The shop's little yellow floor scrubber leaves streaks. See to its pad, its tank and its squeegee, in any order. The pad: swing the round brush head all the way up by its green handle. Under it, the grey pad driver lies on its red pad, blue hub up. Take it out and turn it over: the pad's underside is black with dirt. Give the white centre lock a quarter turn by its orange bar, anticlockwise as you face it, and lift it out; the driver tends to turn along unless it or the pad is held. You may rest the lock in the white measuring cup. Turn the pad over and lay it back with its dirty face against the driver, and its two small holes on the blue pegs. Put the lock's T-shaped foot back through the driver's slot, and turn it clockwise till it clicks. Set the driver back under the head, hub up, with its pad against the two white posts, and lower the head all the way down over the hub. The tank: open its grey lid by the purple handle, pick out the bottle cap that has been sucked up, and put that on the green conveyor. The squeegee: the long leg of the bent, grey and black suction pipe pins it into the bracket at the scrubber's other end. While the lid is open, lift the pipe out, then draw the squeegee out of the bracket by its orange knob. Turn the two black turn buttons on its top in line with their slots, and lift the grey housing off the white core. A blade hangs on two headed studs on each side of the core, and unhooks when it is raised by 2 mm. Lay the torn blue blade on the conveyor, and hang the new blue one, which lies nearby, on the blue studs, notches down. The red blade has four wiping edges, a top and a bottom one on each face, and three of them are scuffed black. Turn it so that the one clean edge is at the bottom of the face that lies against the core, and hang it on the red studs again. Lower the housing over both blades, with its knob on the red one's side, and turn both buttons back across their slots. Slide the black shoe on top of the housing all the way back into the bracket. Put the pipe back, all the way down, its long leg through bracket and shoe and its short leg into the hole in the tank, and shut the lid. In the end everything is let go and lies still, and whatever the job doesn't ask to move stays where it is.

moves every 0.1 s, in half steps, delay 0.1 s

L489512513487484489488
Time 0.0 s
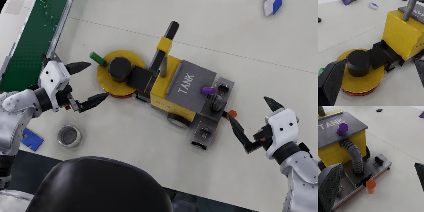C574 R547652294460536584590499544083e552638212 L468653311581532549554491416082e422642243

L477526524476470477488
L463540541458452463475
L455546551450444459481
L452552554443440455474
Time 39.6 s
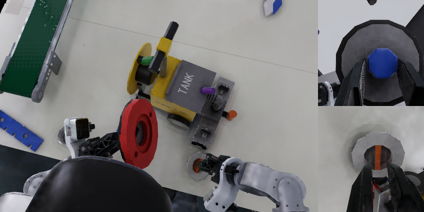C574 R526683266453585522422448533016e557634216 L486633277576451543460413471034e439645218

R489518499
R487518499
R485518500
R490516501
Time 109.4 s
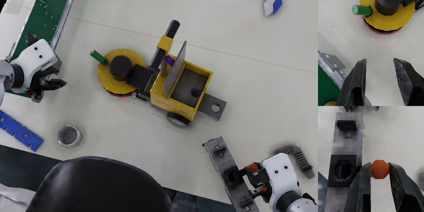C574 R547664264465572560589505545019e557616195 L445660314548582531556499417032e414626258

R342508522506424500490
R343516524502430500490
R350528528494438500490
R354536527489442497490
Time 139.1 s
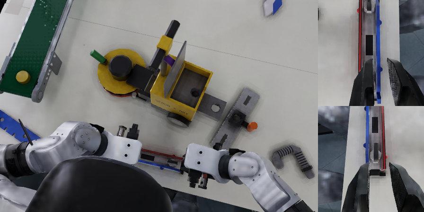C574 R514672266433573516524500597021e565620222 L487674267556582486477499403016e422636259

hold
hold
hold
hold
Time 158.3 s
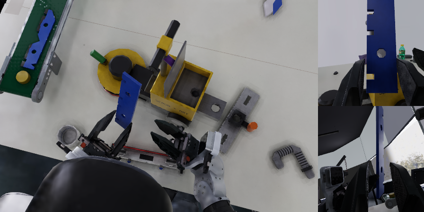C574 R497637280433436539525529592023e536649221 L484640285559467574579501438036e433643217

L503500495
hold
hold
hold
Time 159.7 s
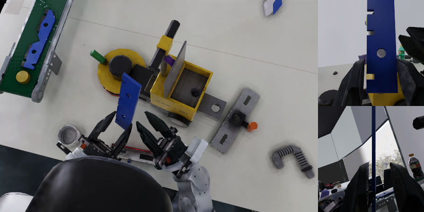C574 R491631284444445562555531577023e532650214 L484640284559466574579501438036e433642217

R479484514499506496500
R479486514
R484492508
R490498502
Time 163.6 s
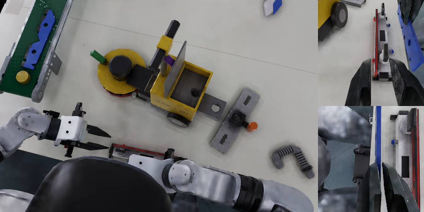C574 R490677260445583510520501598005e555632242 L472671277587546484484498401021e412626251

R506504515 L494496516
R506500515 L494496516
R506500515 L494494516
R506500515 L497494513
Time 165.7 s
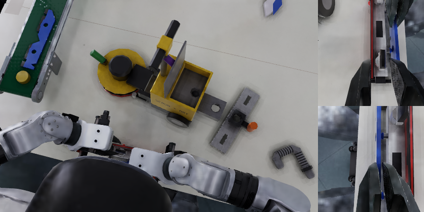C574 R491681264446583512521500598005e554632243 L478674273569571485480499402021e412623256

L509514494
L513516495
L510518498
L503514497
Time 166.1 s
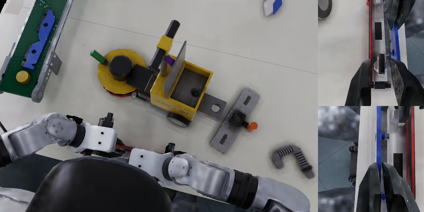C574 R491682264446583511521500598005e554632243 L480676273569571485480498402021e413624256

L501508498
L501504498500500502480
L501504498500500502480
L501504498502500501492
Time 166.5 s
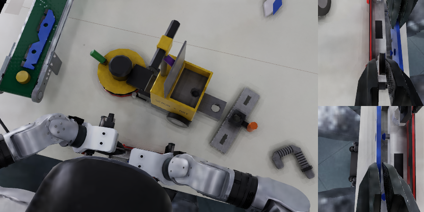C574 R491682264446583511521500598005e554633243 L479676273568571485480498402007e413625256

L501504498502500500495
L501502498500502500495
L501502498500500500495
L500504498
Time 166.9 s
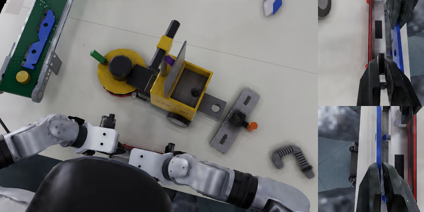C574 R491682264446583511521500598005e554632243 L480676273569571485480499402006e413625256

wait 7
R503500505 L498504499
R505500511 L496506499
R506498515 L494508500
R509498518 L494510500
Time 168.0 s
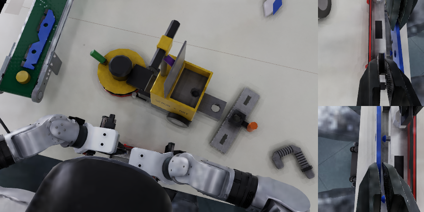C574 R491682264445583510520501598005e554632243 L480676273569571485479500402006e413626256

R508500516 L494510500
R506500515 L494510500
R503500514 L491510498
R502500514 L491510498
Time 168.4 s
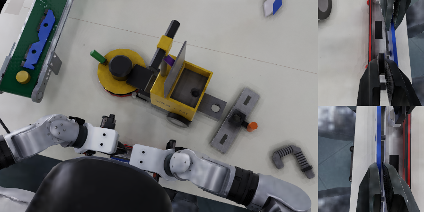C574 R492682266446583510521502598005e554632244 L480676273570570485479501402006e413626256

R503498514 L491510498497498505495
R503496514 L491510498497498505495
R506496515 L491510498497498505495
R506494515 L491510498
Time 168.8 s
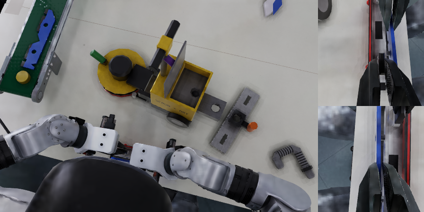C574 R492682266445583509520503598005e554632244 L480676273570570485479501402006e413626256

R504496515 L491510498
R504498515 L491510498
R503498514 L491510498
R501498510 L491510498
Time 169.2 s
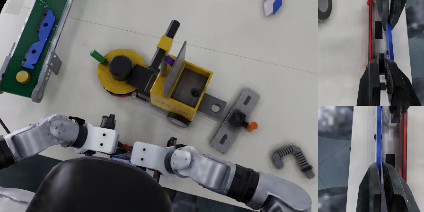C574 R492682267445583510520502598005e554631244 L480676273570570485479501402006e413626256

R502496510 L491510498
R502496510 L491510498
R502496508 L491510498
R502498508 L491510498
R502498508 L491510498
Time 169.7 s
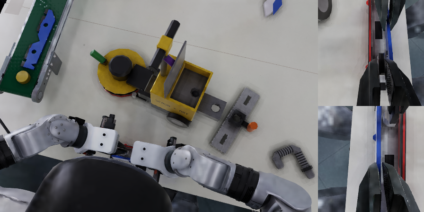C574 R492682267445583510520502598005e554631244 L480676273570570485479501402006e413626256

R501498506 L491510498
R501500504 L491510498
L491510498
L491510498
R500502502 L491510498497498505495
R499506502 L491510498
R499506502 L491508498
R500506500 L491510498497500505495
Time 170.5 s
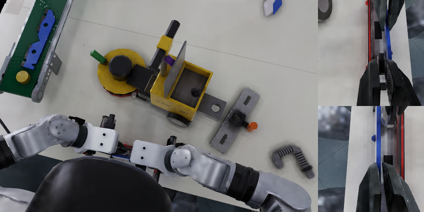C574 R492682268446583510520501598005e554631244 L480676273570570486479501402006e413626256

R500504500500500498514 L491510498497500505495
R500502500500500498508 L491510498497498505495
R500502498500498498505 L491508498497498505495
R498502492 L491508498497498505495
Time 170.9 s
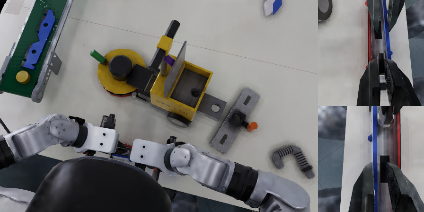C574 R492682269446584512521500598013e554631245 L480676273570570485479501402006e413626256

R498502492 L491510496497498505495
R499502494 L491510496497498505495
R511484493 L491510496497498505495
R521466495 L491508496497498505495
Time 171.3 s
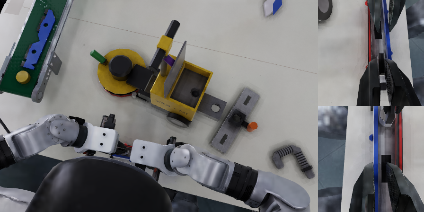C574 R493682268447584511520500598013e554630245 L481676273570570485479501402006e413626256

R521464503499500502500 L491510496497498505495
R516474513 L491510496497498505495
R510484516 L491510498498498507495
R510488516501502504500 L491510496498498507495
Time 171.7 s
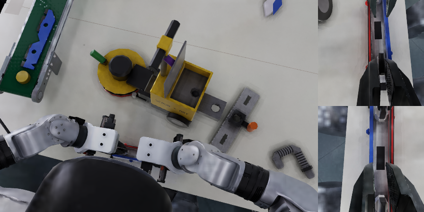C574 R496677270447584511520500598013e557627244 L481676273570570486479501402006e413626256

R510490516 L491510496497498505495
R508490516 L491508496497500505495
R508492516 L491508498497500505495
R510492516 L491510498497498505495
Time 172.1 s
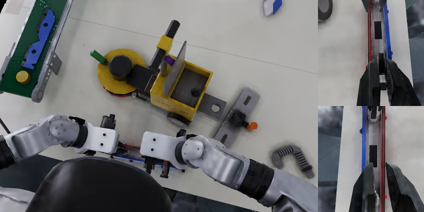C574 R497676272446583511520500598013e558626244 L481676273570570486479501402006e413626256

R509494512 L491510498497498505495
R504494509 L491508498497498505495
R503496505 L491510498497498505495
R503496505 L491508498497498505495
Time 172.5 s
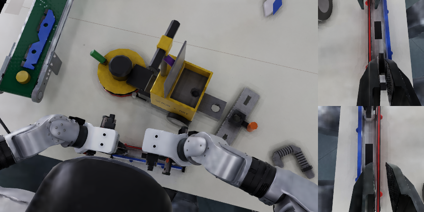C574 R498676273446583511520500598013e558625245 L481676273570570486479501402006e413626256

R503498503 L491510498497500505495
R501498504 L491508498497500505495
R501498504 L491510498497498505495
L491510498497498505495
L491508498497498505495
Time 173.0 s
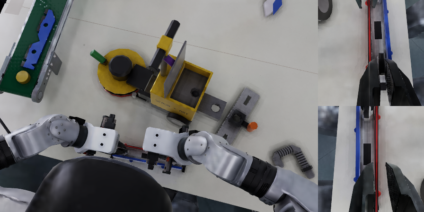C574 R498675274446583512521500598013e558625245 L481676273570570486479501402006e413626256

L491508496497498505495
L491510498497498505495
R492512502 L491510496497498505495
R486522502 L491508496497498505495
R482528503500498502500 L491510496497498505495
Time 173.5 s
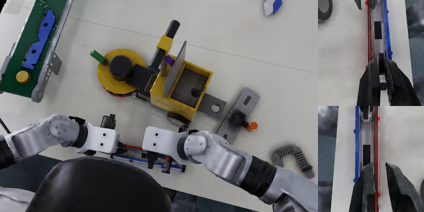C574 R497676274445583511521501598013e557626245 L481676273570570486479501402006e413626256

R492526500 L491508496497498505495
R491522498 L491508498497500505495
R491518496 L491508496497500505495
R489518497 L491510498497498505495
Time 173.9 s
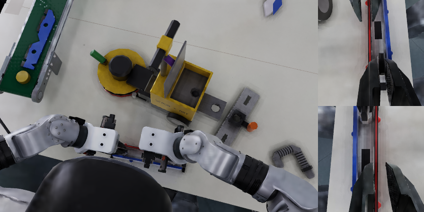C574 R495680274444582511520501598013e556628246 L481676273570570486479501402006e413626256

R493514498 L491510498497498505495
R493516498 L491510498497498505495
R491516496 L491508498497498505495
R491516496 L491508498497498505495
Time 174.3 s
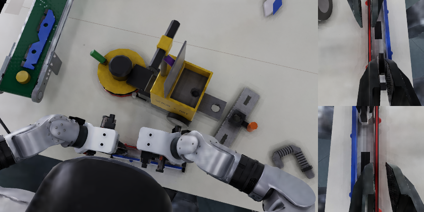C574 R494681275444582511520500598013e554629246 L481676273570570486479501402006e413626256

R493512496 L491508498497498505495
R497508497 L491508498497500505495
R497506497500498500487 L491510498497500505495
R499504494500498500487 L491510498497498505495
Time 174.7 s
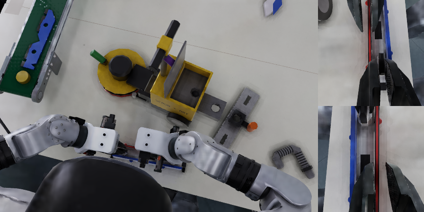C574 R494682275444582511520501598009e554630246 L481676273570570486479501402006e413626256

R499504496 L491508498497498505495
R499504496 L491508498497498505495
R499504496 L491510496497498505495
R499504496 L491508498497498505495
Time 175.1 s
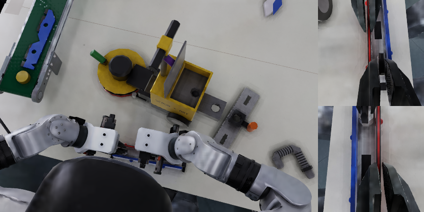C574 R493682275444582511520500598005e554630246 L481676273570570486479501402006e413626256

R499504496 L491508496497498505495
R499504496 L491508496497498505495
R499504496 L491508496497498505495
R499504496 L491508496497500505495
R499504496 L491508496497500505495
R499504496 L491510496497498505495
R499504496 L491510498497498505495
R500502498 L491508498497498505495
R502500500 L491508496497500505495
R502498501 L491510496497498505495
R504496501 L491508498497498505495
R505494503 L491508498497498505495
R507494504 L491510496497500505495
R506492507 L491508496497500505495
R506492509 L491508498497498505495
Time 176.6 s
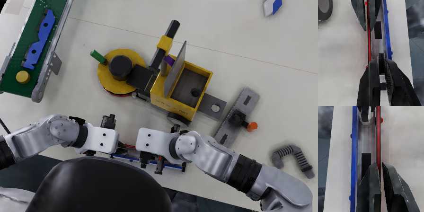C574 R494682275444582510519501598005e554630246 L481676273570570486479501402006e413626256

R504494509 L491510498498498507495
R504496509 L491508498497498505495
R503498512 L491508498497498505495
R503500512 L491510496497498505495
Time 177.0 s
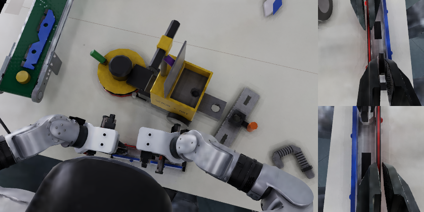C574 R494682275444582510519501598005e554629246 L481676273570570486479501402006e413626256

R501500512 L491510496497498505495
R501500512 L491508496495500505495
R503498514 L491510496495500505495
R505496513 L491510498497498505495
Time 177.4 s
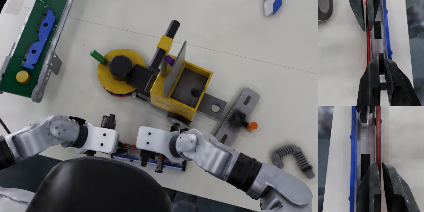C574 R494682275444582509519502598005e554630247 L481676273570570486479501402006e413626256

R507494513 L491510496497498505495
R507494511 L489508497497498505495
R509492510 L489508497497498505495
R509492510 L489508497497498505495
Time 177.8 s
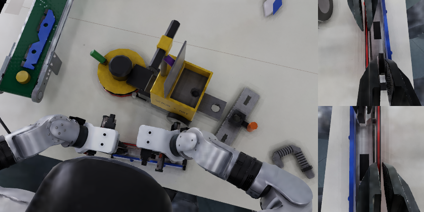C574 R494682276444582510519502598005e554629247 L481676273571569486479502402006e413626256

R510492514 L489508497496500507495
R509494518 L489510499496500507495
R510496522 L489510499496500507495
R508498525 L489508499497498505495
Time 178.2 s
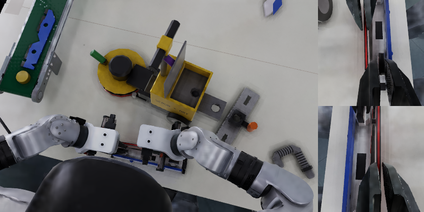C574 R495682276444582509518502598005e554629247 L481676273570570486479501402006e413626256

R507498521 L489508499497498505495
R501496512 L489508499497498505495
R498494507 L489508499497498505495
R497496505 L489508499497498505495
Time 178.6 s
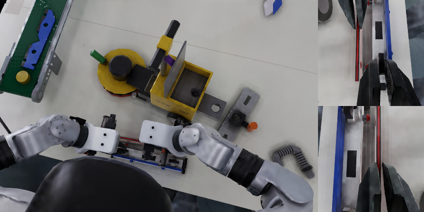C574 R496682278445583511520501598005e554629248 L481676273570570486479501402006e413626256

R497496505 L489508499497498505495
R497496505 L489508499497498505495
R499496504 L489508499497498505495
R499496502 L489508499497498505495
L489508499497498505495
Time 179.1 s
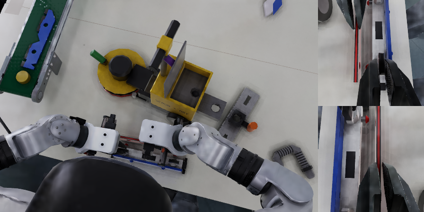C574 R496682279445582511520500598005e554628248 L481676273570569486479501402006e413626256

L489508499497498505495
L489508499497498505495
R501476504 L491506498497498505495
R501454506 L491504498497498505495
R506436507499504502496 L493502498497498505495
R509432504497506505496 L493500498
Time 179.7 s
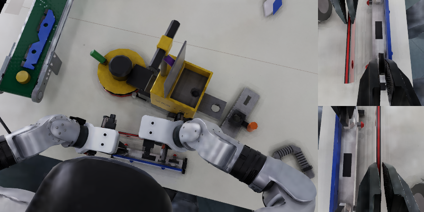C574 R496676281445582513520498598005e555626248 L481676273570570486479501402006e413626256

R526412506496516517496 L494500500
R541394506495524530496 L494500501
R539396498487528553496 L496500501499500502514
R520402491481524571496 L496500501499500502512
